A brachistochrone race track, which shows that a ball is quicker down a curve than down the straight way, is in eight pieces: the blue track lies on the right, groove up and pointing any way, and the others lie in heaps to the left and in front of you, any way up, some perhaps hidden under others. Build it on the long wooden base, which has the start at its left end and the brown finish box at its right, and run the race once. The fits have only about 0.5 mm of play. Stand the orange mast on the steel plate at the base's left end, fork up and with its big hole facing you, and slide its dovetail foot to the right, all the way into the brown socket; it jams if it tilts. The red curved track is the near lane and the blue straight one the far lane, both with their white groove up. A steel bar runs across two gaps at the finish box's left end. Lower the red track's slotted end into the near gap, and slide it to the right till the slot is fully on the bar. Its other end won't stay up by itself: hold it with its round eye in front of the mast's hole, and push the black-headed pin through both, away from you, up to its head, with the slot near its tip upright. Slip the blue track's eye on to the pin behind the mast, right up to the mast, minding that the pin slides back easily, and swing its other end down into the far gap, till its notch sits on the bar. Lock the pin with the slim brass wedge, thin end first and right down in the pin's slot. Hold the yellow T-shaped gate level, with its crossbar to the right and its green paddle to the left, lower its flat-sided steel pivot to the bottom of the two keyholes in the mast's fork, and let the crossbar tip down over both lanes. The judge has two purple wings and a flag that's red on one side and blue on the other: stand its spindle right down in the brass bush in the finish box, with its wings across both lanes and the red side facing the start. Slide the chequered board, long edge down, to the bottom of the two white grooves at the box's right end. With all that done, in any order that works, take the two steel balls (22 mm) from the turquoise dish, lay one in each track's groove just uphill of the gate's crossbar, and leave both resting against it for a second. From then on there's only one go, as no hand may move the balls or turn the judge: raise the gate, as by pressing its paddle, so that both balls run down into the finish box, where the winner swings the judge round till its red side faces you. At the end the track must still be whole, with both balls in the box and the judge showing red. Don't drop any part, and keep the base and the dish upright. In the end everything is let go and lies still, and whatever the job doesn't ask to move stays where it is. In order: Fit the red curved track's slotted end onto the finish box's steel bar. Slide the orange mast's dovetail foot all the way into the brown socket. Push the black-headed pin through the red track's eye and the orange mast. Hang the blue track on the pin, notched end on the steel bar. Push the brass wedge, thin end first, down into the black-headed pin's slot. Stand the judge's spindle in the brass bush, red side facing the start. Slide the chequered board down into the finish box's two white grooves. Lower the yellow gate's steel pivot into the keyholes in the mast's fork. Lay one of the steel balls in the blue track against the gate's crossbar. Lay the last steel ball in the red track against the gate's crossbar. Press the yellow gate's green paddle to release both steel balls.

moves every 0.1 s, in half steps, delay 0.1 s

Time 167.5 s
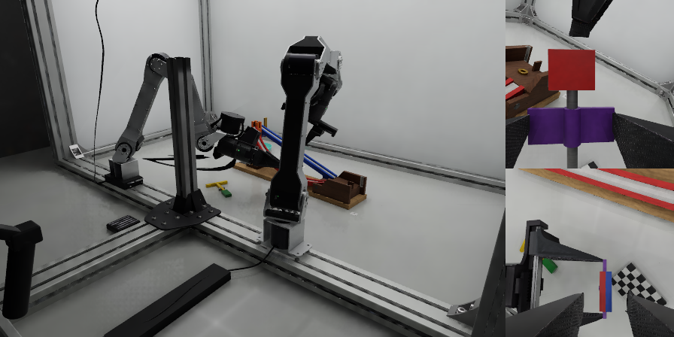C521 R529586509463592511584538462033 L522598507591523467476464410062

R493520501
R493518501
R493516501
R496510500
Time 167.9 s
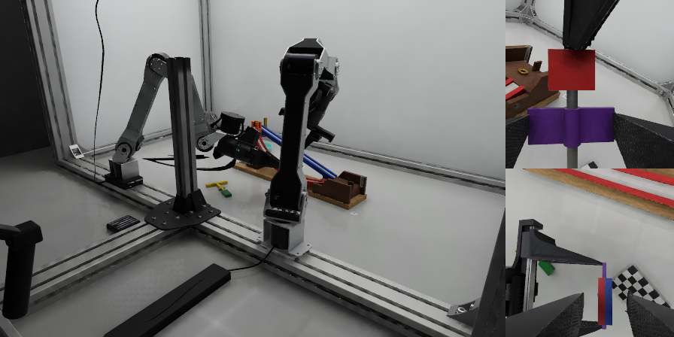C521 R527589509463592510584538462033 L522598507591523467476464410062

R497510501
R497512503
R495514502
R496510500
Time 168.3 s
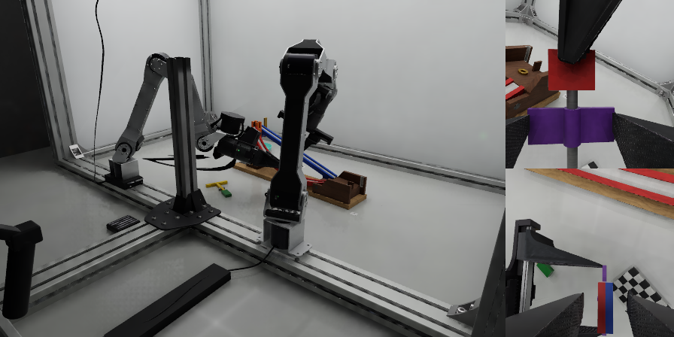C521 R527591510463592511584538462033 L522598507591523467476464410062

R498504499
R500502500501500498468
R500500500503500499468
R500502500500502500482
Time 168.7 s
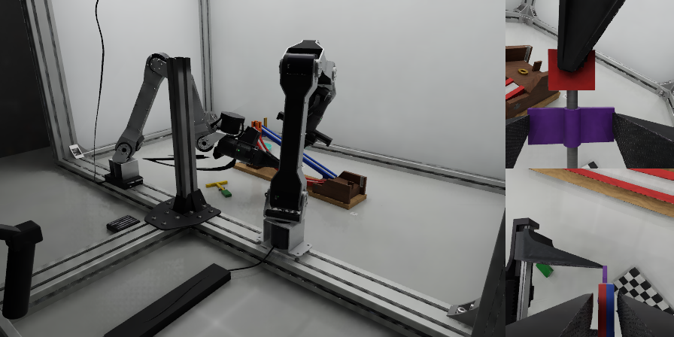C521 R526592510463592511584538462010 L522598507591523467476464410062

R500500500500502500492
R500500500500500500492
R500500500500500500492
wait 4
L500500500500500500522
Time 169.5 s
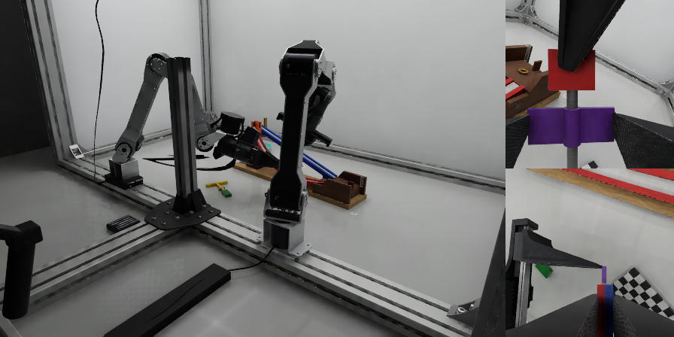C521 R526592510463592511584538462010 L522598507591523467476464410062

L500500500500500500522
L500500500500500500518
hold
hold
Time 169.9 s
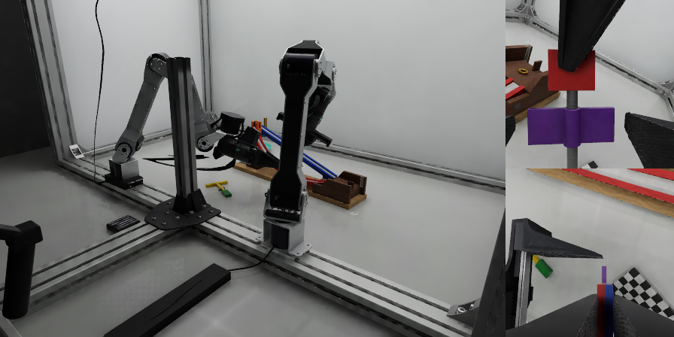C521 R526592510463592511584538462010 L522598507591523467476464410082

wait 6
R520490504501504492492 L487498505
R541482507504508486492 L474494511
R561476511505514478492 L461492516504500502500
R576472515505520472492 L453496519506502502500
